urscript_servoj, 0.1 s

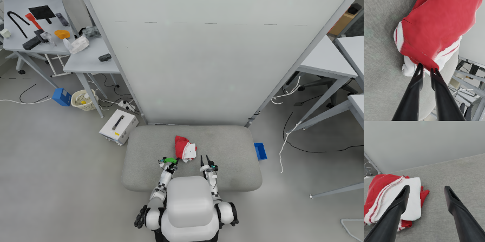R joints -3 -3 4 6 20 -1 0, 336 -147 131, 99 8 -14, 3 -96 -29, 41. L joints -28 7 -31 25 -104 31 7, 347 51 78, 65 -41 -64, 55 -34 77, 10. Camera 72 14 1241, 46 -1 -89, -6 -100 -2
servoj([-0.0575, -0.0438, 0.0730, 0.0990, 0.3510, -0.0178, -0.0075]) # right
rq_move(0) # right
servoj([-0.4815, 0.1216, -0.5413, 0.4361, -1.8102, 0.5371, 0.1157]) # left
rq_move(196) # left

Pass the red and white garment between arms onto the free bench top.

servoj([-0.0909, -0.0304, 0.1139, 0.1107, 0.5354, -0.1014, -0.0169]) # right
rq_move(255) # left
